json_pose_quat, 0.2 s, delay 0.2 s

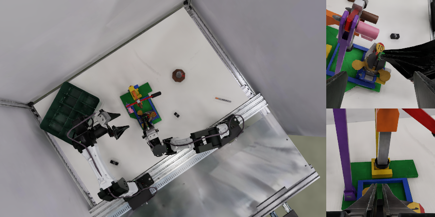R 293 41 164, 98 -18 2, -18 -98 0, 8. L 339 130 282, -2 -96 -28, -93 -9 36, 75. Camera 205 -15 1425, 6 -4 -100, -56 -83 0
{"right": {"position": [0.293, 0.041, 0.164], "rotation": [0.066, 0.696, -0.062, 0.712], "gripper": 0.008}, "left": {"position": [0.339, 0.130, 0.282], "rotation": [0.500, 0.659, -0.453, 0.332], "gripper": 0.075}}

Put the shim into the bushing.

{"right": {"position": [0.292, 0.043, 0.164], "rotation": [0.063, 0.697, -0.059, 0.712], "gripper": 0.000}, "left": {"position": [0.340, 0.130, 0.281]}}
